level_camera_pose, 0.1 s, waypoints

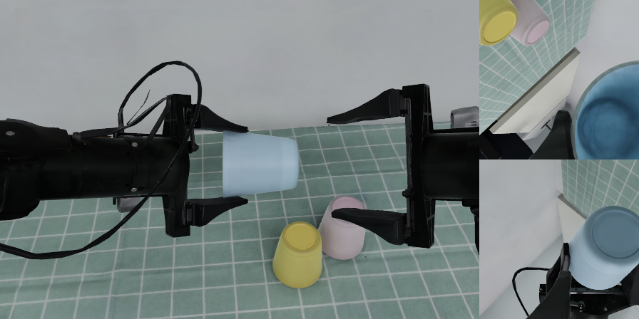R 97 306 267, -81 44 39, 3 69 -73, 86. L -18 335 302, 81 43 39, 3 -70 72, 73. Camera 575, -2 74 68, 100 3 0
R524576317419544539503569427086 L495584326581543539503430572073

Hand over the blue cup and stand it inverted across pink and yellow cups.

R524575316418542540500569428086 L495583325582542539502431572066
